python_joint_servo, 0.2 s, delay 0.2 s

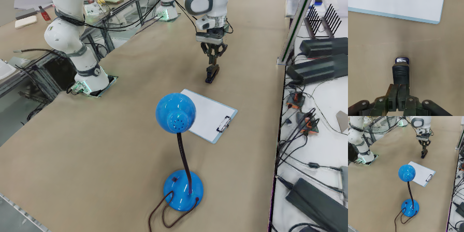R joints 21 34 2 -92 -3 125 120, 637 263 110, -1 -2 -100, -100 7 1, 0. Camera 851 -542 648, -35 55 -75, 90 42 -12
arm.servo_j([0.372, 0.602, 0.029, -1.599, -0.051, 2.184, 2.087])
arm.gripper.move(0.000)

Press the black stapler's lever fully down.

arm.servo_j([0.339, 0.599, 0.035, -1.682, -0.040, 2.277, 2.029])
